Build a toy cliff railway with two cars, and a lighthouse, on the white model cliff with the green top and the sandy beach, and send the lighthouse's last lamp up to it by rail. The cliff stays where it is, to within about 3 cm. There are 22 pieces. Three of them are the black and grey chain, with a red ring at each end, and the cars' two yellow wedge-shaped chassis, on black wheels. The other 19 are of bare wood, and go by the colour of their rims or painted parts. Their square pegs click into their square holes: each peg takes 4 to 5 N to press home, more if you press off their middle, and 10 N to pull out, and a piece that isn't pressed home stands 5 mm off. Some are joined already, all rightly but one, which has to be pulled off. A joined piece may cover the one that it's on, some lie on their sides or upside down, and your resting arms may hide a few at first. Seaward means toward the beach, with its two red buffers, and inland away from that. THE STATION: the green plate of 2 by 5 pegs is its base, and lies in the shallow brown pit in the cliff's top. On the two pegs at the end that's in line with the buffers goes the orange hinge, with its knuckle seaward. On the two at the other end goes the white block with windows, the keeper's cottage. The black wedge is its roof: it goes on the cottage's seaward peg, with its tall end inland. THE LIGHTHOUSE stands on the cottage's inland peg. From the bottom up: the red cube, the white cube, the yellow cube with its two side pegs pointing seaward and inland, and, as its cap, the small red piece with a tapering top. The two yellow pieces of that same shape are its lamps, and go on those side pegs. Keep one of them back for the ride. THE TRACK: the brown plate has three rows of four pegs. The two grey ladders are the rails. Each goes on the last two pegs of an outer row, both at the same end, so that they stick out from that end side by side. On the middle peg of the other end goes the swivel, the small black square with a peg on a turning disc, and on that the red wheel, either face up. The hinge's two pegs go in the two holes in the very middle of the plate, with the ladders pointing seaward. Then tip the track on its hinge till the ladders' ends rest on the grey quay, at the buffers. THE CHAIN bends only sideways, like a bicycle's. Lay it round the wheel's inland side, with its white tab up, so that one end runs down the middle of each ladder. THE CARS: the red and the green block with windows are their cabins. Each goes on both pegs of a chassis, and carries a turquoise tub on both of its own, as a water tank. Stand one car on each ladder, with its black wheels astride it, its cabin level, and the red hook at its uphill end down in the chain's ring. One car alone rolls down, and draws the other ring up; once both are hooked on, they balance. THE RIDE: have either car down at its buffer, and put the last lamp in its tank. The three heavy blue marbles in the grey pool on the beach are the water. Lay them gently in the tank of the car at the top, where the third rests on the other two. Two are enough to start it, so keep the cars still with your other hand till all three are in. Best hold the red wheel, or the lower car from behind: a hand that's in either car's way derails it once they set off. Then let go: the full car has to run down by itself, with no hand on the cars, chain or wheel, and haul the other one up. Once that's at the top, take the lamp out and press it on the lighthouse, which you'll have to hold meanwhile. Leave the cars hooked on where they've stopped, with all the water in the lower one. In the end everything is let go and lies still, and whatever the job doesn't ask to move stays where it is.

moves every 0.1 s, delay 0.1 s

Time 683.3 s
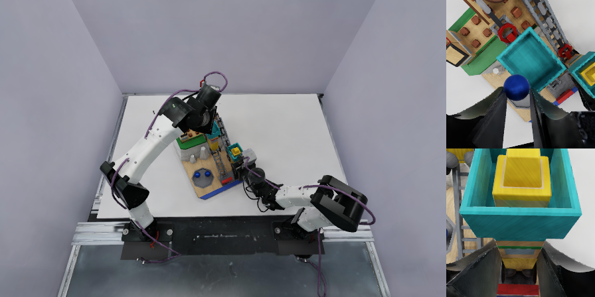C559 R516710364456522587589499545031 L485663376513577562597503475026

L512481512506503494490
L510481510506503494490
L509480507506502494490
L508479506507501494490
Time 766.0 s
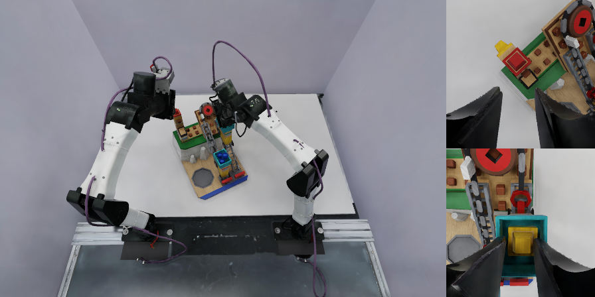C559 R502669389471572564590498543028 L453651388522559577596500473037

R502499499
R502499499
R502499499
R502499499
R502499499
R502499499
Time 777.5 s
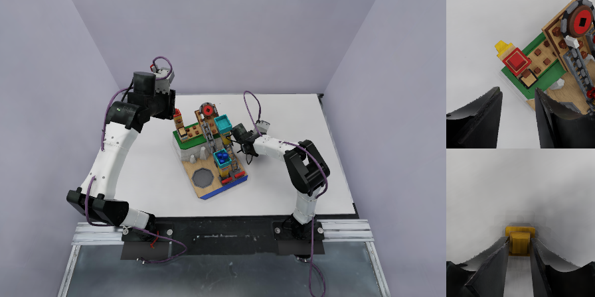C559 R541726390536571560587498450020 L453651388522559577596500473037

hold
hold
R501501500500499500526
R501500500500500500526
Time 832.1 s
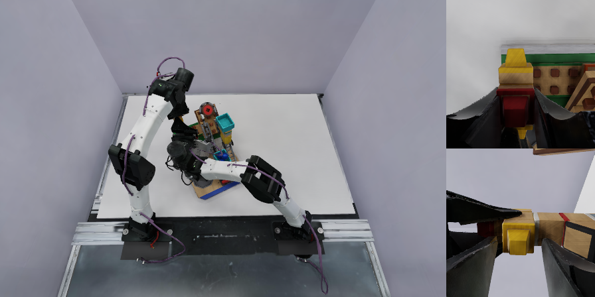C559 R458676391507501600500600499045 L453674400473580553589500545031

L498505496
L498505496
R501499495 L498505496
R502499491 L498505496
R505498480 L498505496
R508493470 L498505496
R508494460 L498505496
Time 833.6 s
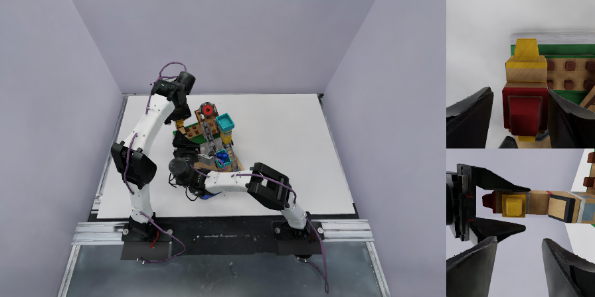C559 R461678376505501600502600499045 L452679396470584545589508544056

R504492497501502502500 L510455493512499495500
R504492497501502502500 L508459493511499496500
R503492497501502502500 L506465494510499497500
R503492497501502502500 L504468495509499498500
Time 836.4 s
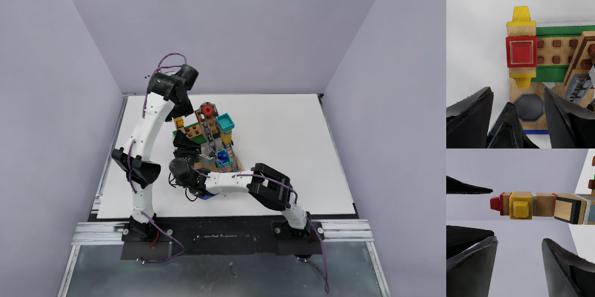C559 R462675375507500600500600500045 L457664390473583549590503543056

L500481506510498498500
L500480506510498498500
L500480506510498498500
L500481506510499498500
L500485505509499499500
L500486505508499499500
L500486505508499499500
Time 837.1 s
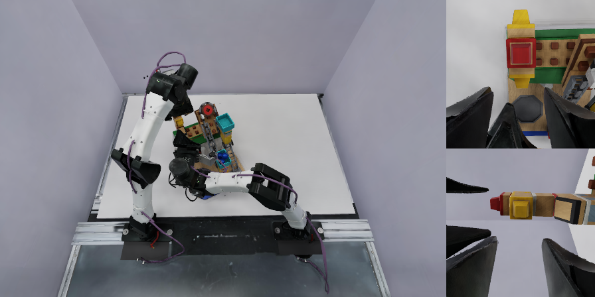C559 R462675375507500600500600500045 L457663390474582551590502544056

L500485504508499498500
L500485504508499498500
L500485504508499498500
L500485504508499498500
L500485504508499498500
L500486504507499498500
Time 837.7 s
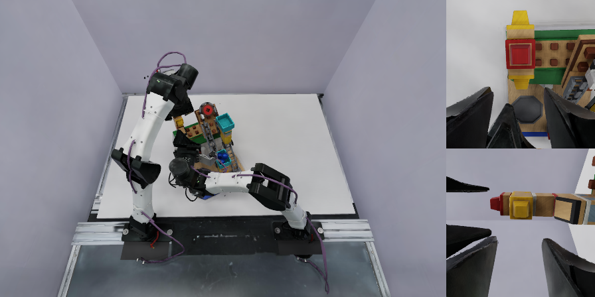C559 R462675375507500600500600500045 L457663391473582551590502544056

L499487502506499499500
L499491500504499499500
L499494500503500500500
L500494500
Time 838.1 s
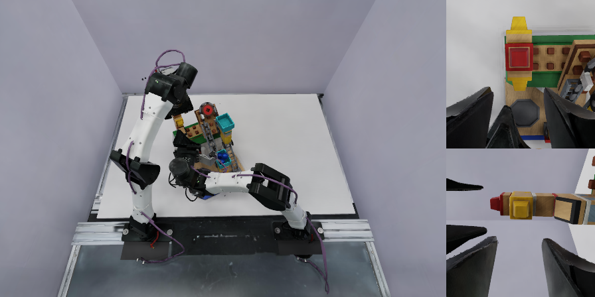C559 R462675375507500600500600500045 L457661392473580554589499545056

L500495500
L500496499
L500496499
L499496499
L499497499
L499497499
L499497499
L499497499
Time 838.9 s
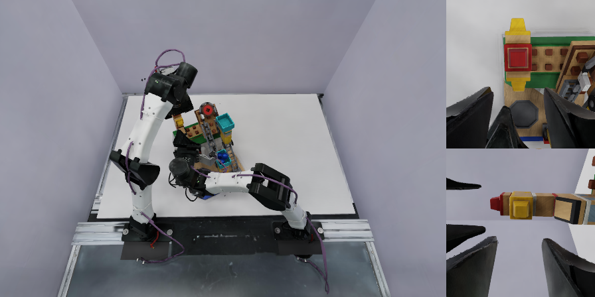C559 R462675375507500600500600500045 L457661392474579555589498545056

L499497499
L499497499
L499497499
L499497499
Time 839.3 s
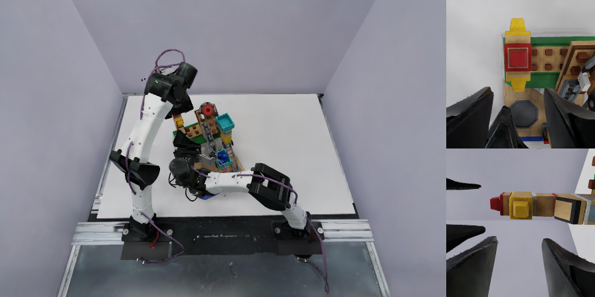C559 R462675375507500600500600500045 L457661392474579555589498545056

L499497499
L499497499
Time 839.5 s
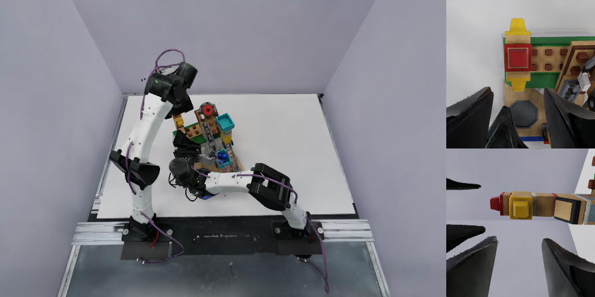C559 R462675375507500600500600500045 L457661392474579555589498545056

done
